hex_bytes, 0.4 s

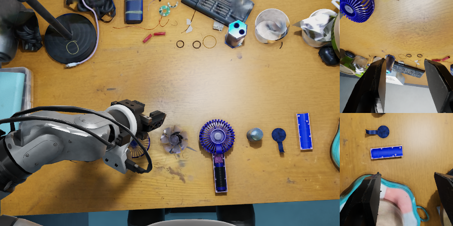R 295 567 81, -43 90 0, 2 1 100, 59. L -67 575 74, 42 85 32, -86 27 42, 41. Camera 714, -6 99 12, 100 6 0

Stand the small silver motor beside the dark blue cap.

80080080080080080040C7EB9C469281A85A6CD795
